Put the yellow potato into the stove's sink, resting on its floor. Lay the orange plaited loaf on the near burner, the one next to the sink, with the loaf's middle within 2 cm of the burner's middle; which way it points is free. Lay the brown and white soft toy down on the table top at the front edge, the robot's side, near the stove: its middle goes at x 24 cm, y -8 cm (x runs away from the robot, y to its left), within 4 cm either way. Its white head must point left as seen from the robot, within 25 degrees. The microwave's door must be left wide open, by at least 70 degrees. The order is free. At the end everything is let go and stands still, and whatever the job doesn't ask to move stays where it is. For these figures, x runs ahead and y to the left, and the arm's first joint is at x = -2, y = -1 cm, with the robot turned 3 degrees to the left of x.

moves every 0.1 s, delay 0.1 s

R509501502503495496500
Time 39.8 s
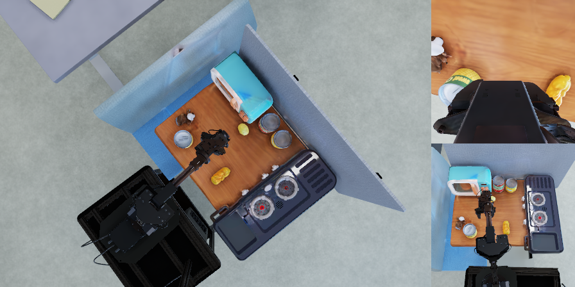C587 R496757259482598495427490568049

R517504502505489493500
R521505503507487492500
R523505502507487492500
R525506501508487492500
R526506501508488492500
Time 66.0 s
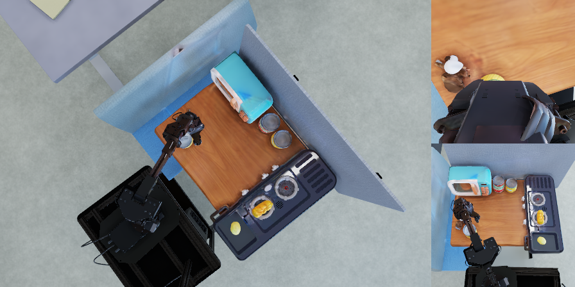C587 R480756270509598482457520588049

R479499522
R479500523498499498500
R481500519
R484500516
R491499509
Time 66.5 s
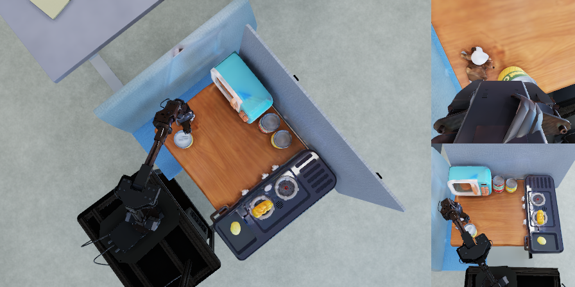C587 R473756278510597480458523588049

R492499508
R492498508499501499500
R492498509
R491499508
R491499508
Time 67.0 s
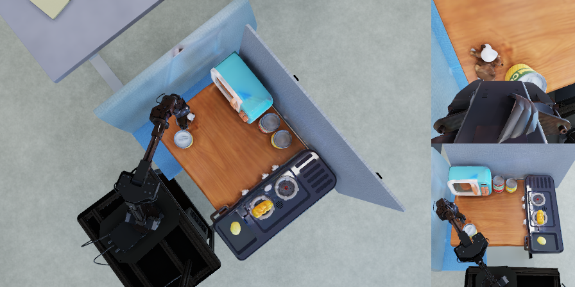C587 R470756281511597479459524588049

R491499508
R493498507
R494498504
R496498503
R497498502
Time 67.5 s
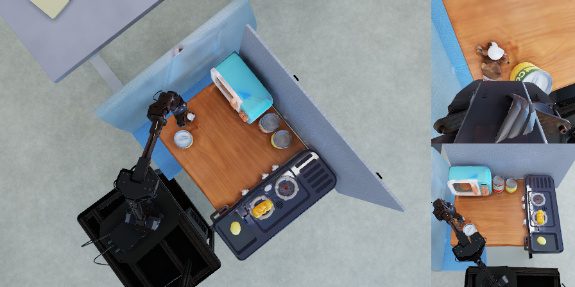C587 R469756283511597478459524588049

R498497502
R497497502
R497497502
R498499501
hold
hold
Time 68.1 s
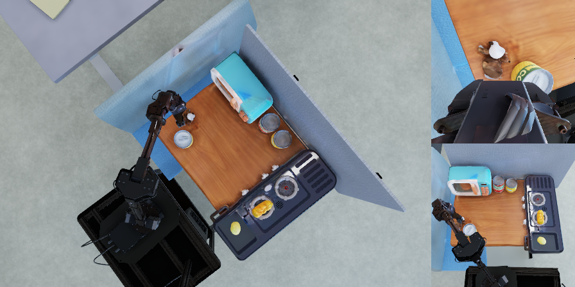C587 R468756283511597479459524588049

hold
R498510501
R497520501
R497531500
R498537498
R499535497
R500529497
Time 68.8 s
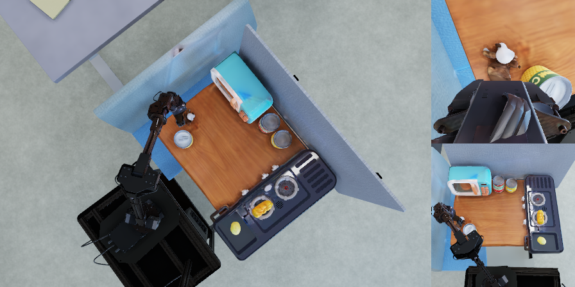C587 R467768284511597479459524588049

R500522498
R500517497
R500511498
R500508498
R500505498499501500494
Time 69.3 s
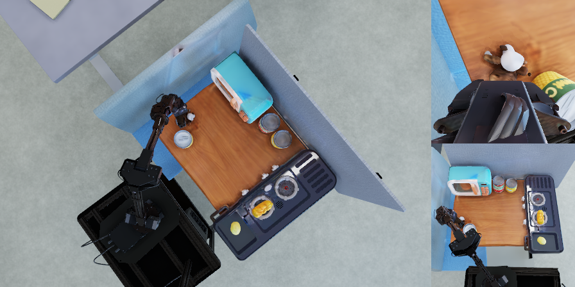C587 R467774284511597478459524588049

R500503498499501500494
R500503498499500500488
R500502499500500500488
R500502499500500500488
R500502499500500500488
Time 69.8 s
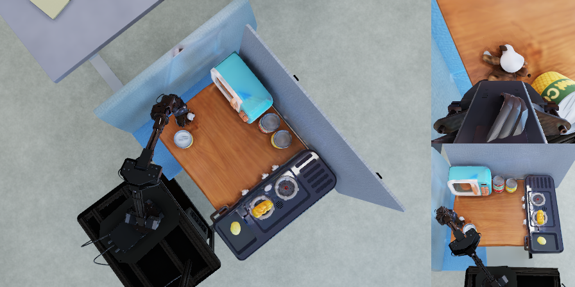C587 R467775284511597478460525588030

R500501499500500500488
R500501499500500500488
R500501499500500500489
R500500500500500500491
R500500500500500500492
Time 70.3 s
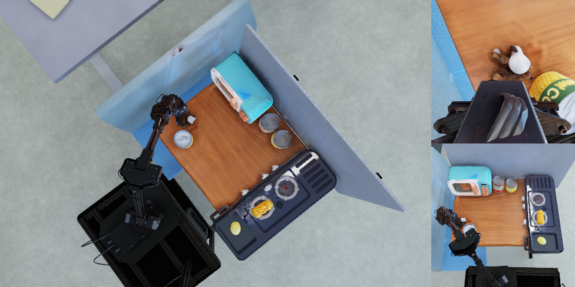C587 R467774284511597478460524588011

R500501499500500500494
R500501499500500500495
R500502499
R500502499
R500502499
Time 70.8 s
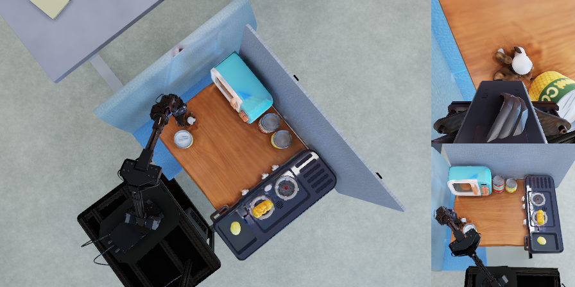C587 R467774284511597479460524588000

hold
R500493500499500500504
R500484499
R500471500
R500459502
R501467504503499500500
R501477507505499499500
R501486505504499499500
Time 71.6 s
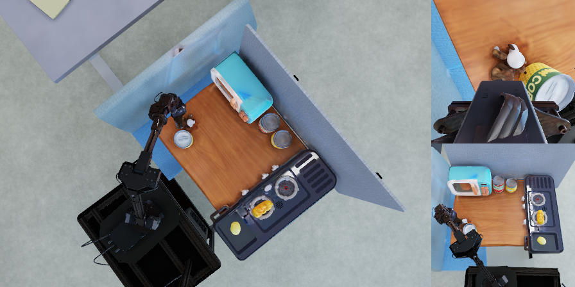C587 R467768282510596474461528588000

R501488504503499500500
R501488505503499500500
R501488504
R501490503
R501494502
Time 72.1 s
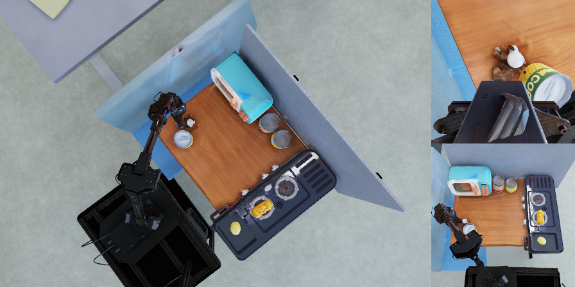C587 R467765283511597476461526588000

R501498501
hold
hold
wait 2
R498500498501492500500
R496500497503485501500
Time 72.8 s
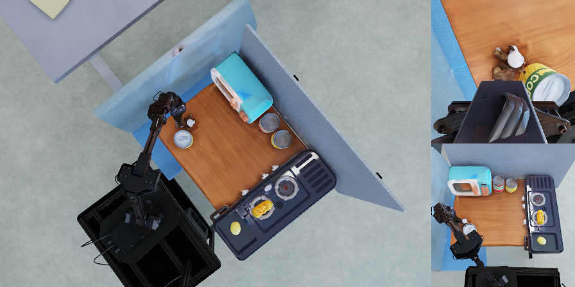C587 R467764283511597477457525586000

R494500496504482502500
R492502496504481502500
R493502495503481503500
R493502496503481503500
R493502496503481503500
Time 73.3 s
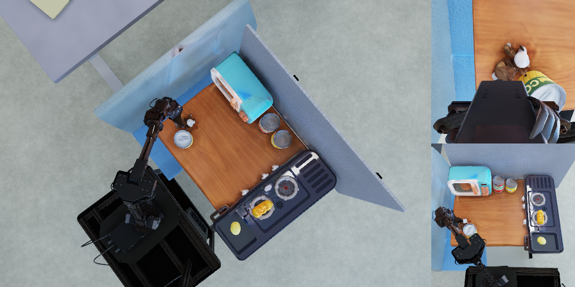C587 R465764282514598488429518568000

R491502496503481503500
R491502496503482504500
R491502495502482504500
R492502495502482504500
R492502496502482504500
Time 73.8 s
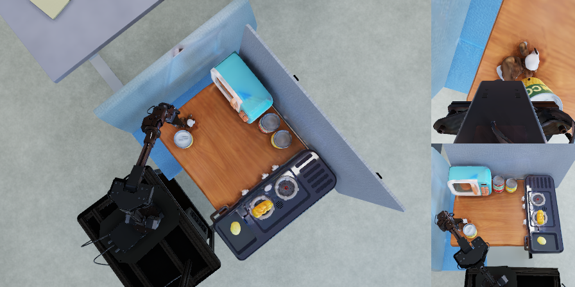C587 R462765280511599496409511540000

R492502496501482504500
R493503495501481505500
R493506495501482505500
R493507495500483504500
R494514495500483504500
